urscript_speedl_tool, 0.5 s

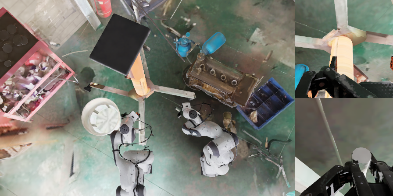R 53 2443 412, -27 94 22, -65 0 -76, 22. L -346 2163 357, 0 88 48, -100 -1 1, 87. Camera 2567, -10 97 22, 99 10 0

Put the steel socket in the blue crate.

speedl(in_tool([0.096, -0.056, -0.176, 0.05, 0.00, 0.15]), a=5) # right
rq_move(254) # right
speedl(in_tool([0.000, 0.000, 0.000, 0.00, 0.00, 0.00]), a=5) # left
rq_move(0) # left
